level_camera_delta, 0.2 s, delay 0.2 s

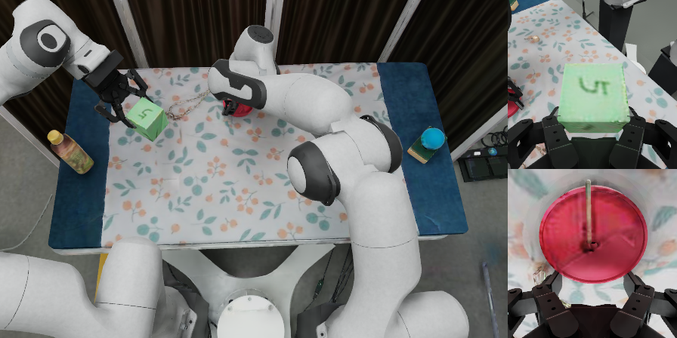R -75 1105 688, -32 95 -1, 8 1 -100, 72. L -272 888 516, 59 71 -38, -55 0 -84, 59. Camera 1121, 1 92 38, 100 -2 0

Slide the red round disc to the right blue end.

R560492489498497500501 L500500500500500500460
